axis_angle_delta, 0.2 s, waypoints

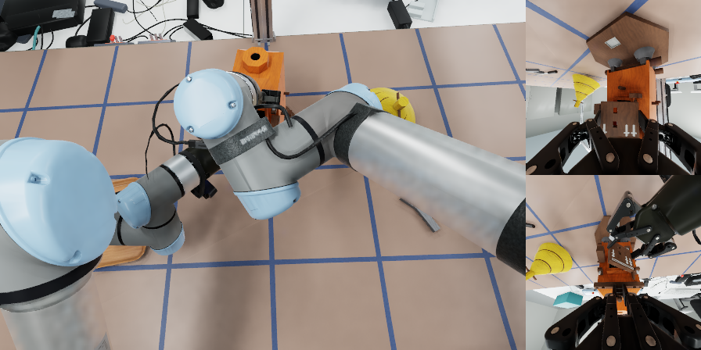R 596 23 257, 63 -10 -77, 17 99 1, 15. L 587 36 152, 68 -69 -25, 71 70 0, 72. Camera 166 -19 798, 42 4 -91, -3 -100 -5

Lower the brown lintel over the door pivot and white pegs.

right position: 0.0 0.0 0.0; rotation: 0.49 -0.84 -0.22 0.1; gripper: 0.0
left position: 0.1 0.0 -0.4; rotation: 0.48 0.86 -0.17 0.1; gripper: 3.2
